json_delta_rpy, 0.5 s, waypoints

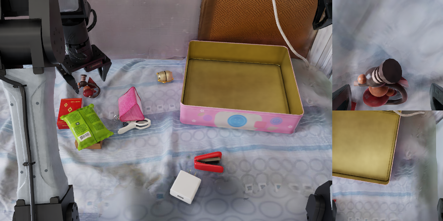R 273 -270 300, 44 0 -90, 2 -100 1, 98. L 426 250 32, 0 0 -100, 59 -81 0, 79. Camera -156 51 548, 67 -2 -74, -2 -100 0

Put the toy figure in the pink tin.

{"right": {"position": {"x": 0.0, "y": 0.0, "z": 0.1}}, "left": {"position": {"x": -5.5, "y": 3.5, "z": -13.4}, "rotation": {"roll": -0.1, "pitch": 1.2, "yaw": 0.0}, "grip": 0.75}}
